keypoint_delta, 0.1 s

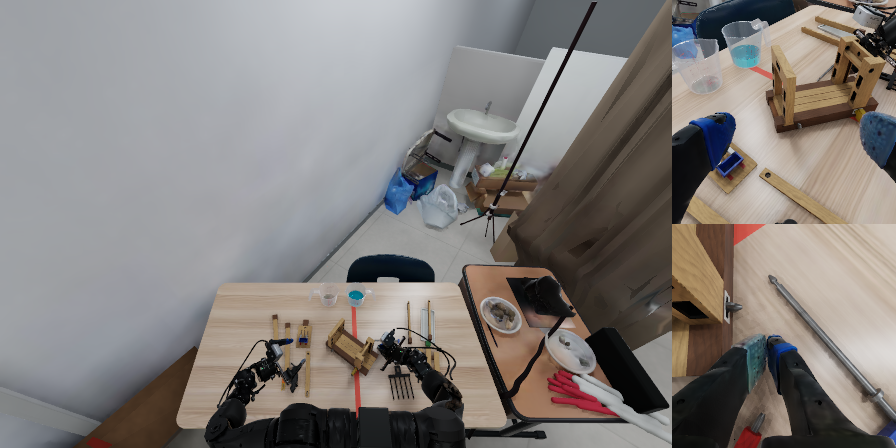R 185 1200 466, -58 65 49, 65 0 76, 0. L -130 1036 392, 79 20 58, 59 0 -81, 79. Camera 1221, 0 71 71, 100 -1 0

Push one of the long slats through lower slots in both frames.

R490505490501499502502499501 L500500500503500496498500504
